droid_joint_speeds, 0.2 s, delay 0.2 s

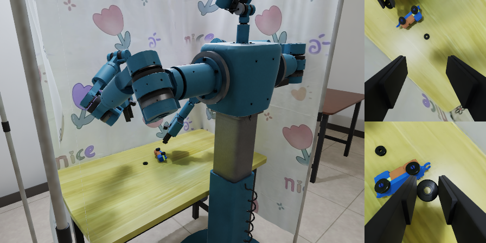R joints -3 101 107 76 -19 -15 -25, 490 -4 87, 35 42 -83, 77 -63 1, 25. L joints -148 -88 140 -82 -60 114 72, 517 197 261, -15 -15 -98, -72 70 0, 46. Camera -600 785 689, 72 -60 -34, -64 -77 0

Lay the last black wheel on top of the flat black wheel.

[-0.52, 0.12, 0.71, -0.78, -0.48, 0.89, -0.82, 0.81, 0.00, 0.00, 0.00, 0.00, 0.00, 0.00, 0.00, 0.36]
